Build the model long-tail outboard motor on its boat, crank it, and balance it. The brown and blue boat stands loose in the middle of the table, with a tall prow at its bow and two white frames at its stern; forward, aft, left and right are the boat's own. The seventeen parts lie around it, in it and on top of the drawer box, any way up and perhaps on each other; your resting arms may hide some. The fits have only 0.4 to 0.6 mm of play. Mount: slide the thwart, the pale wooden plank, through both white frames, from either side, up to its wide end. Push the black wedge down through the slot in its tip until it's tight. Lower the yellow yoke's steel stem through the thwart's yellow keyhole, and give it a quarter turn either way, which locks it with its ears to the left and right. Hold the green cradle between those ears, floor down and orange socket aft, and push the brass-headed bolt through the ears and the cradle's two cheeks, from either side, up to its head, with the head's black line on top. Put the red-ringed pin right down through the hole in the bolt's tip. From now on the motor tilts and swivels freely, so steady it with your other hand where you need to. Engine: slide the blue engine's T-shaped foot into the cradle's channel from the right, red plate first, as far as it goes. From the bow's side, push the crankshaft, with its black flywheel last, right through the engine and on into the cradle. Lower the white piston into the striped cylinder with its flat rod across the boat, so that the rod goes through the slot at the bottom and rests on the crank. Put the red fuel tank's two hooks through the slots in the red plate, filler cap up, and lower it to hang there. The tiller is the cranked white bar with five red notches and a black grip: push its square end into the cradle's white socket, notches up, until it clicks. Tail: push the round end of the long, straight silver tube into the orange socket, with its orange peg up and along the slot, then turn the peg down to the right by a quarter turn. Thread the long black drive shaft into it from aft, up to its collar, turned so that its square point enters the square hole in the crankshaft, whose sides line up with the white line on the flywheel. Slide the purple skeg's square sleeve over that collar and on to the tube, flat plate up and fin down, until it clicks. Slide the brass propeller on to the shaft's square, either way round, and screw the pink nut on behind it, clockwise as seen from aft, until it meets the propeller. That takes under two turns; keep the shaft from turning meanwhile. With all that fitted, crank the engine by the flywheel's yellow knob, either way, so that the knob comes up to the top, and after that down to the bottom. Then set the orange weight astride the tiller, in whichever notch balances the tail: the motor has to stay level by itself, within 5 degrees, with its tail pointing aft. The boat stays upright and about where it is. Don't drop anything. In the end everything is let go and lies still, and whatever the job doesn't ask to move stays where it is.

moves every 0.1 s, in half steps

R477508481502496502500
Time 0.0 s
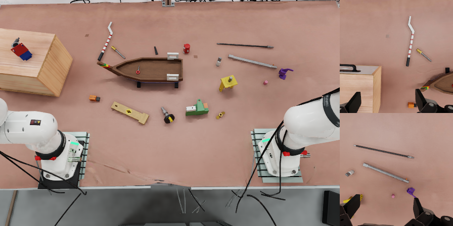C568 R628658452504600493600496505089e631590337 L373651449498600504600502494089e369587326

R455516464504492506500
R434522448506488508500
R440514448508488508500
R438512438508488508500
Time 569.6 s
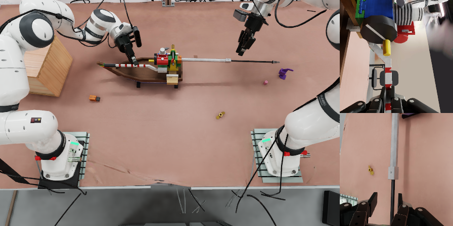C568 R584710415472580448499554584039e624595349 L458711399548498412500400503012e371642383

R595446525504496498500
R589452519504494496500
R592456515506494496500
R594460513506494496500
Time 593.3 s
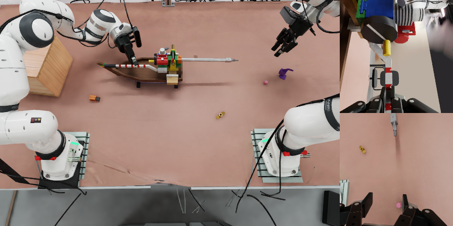C568 R625704412460587470510537592054e635587329 L458711399548498413501400502012e371642383

R553506472524514513500
R555510472524514513500
R555512474526516513500
R563516474528518513500
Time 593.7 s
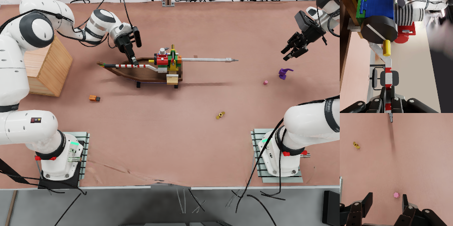C568 R638708409454587482517529594054e637586323 L458711399548498413501400502012e371642383

R549512476524514513500
R551514476524516513500
R555516480526516513500
R563522482528518513500
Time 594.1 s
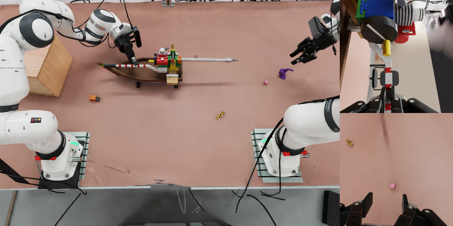C568 R649711406448585493524522595054e639586321 L458711399548498413501400502012e371642383

R551518484524516511500
R553524486524518513500
R554532492526518513500
R562544494528520513500
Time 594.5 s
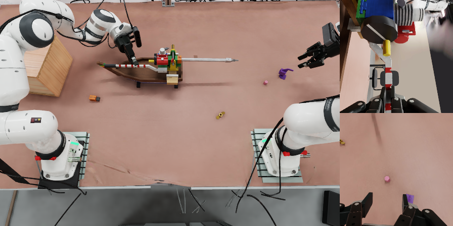C568 R658713404444583504530515594054e641586320 L458711399548498413500400502012e371642383

R552542494522516511500
R552552498522518511500
R548556504522518511500
R546558508524520511500
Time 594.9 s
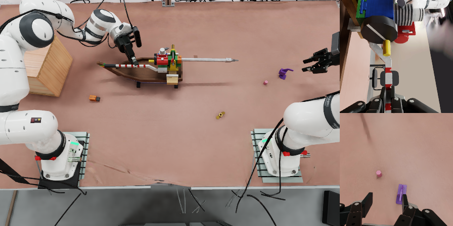C568 R667720404439577520540507592054e645588326 L458711399548498413500400502012e371642383

R542552505520516509500
R526548509514512506500
R512540514512508502500
R499532520510506502500
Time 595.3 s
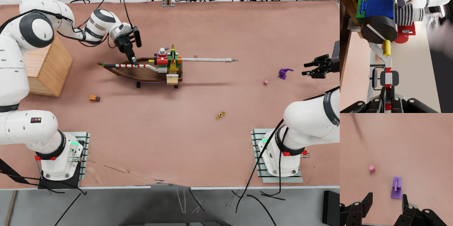C568 R671727404438573528545504589054e648590333 L458711399549498413500400502012e371642383

R495528518510504502500
R495524518508504500500
R495522516508504500500
R495522516508504500500
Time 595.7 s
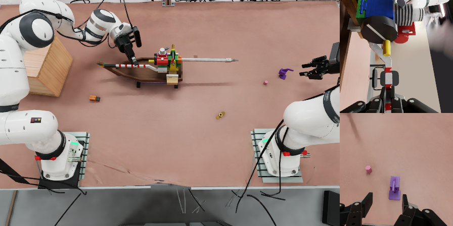C568 R670730405437572530547504588054e649591337 L458711399549498413500400502012e371642383

R495522516508502500500
R496520514508502498500
R498516512506502498500e510504506
R500510510506502498500
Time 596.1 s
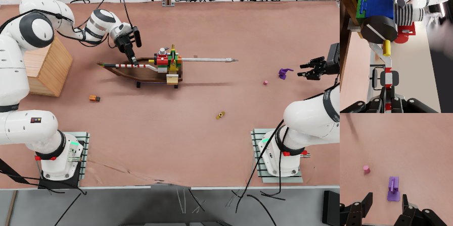C568 R669732406437571531547503588054e649592339 L458711399549498413500400502012e371642383

R502506510506502498500
R506502506506502498500
R504502506506502496500
R502504506506502498500
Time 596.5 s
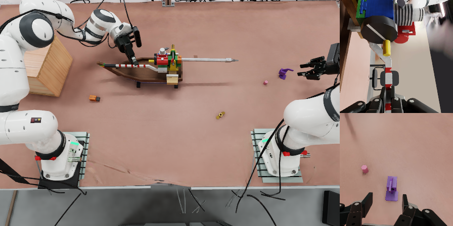C568 R670733407437571533548501588054e650593339 L458711399549498413500400502012e371642383

R498502502
R496502498
R496502496
R496502496
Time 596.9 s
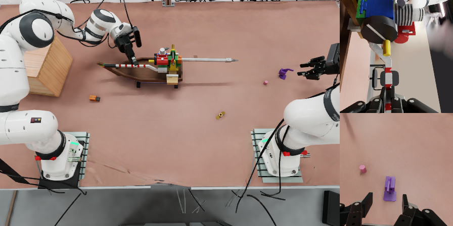C568 R670733407438570534548500588054e650593339 L458711399549498413500400502012e371642383

R496502496
hold
hold
hold
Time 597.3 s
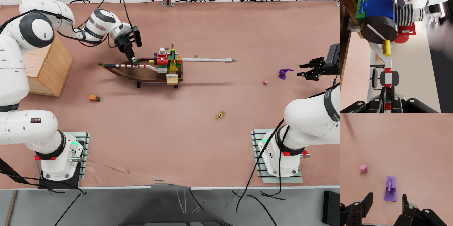C568 R670733407438570534548500588054e650593339 L458711399549498413500400502012e371642383

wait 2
R494504504
R486512508
R480520511
R478526511
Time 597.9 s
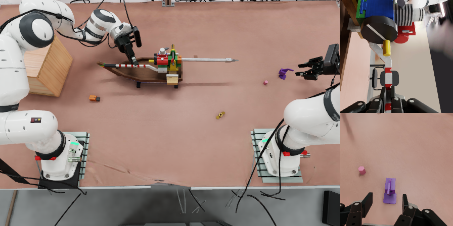C568 R669734408438570535549500587054e650593339 L458711399549498413500400502012e371642383

R478528511
R480530509
R482528509
R482528509
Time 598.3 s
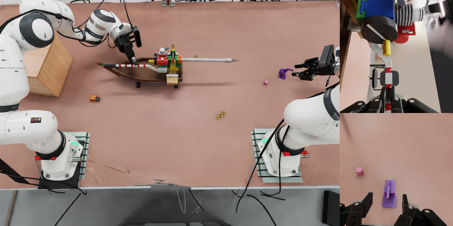C568 R665737409438570535549500587054e650594342 L458711399549498413500400502012e371642383

R482526511
R480526511
R480526511
R480526511
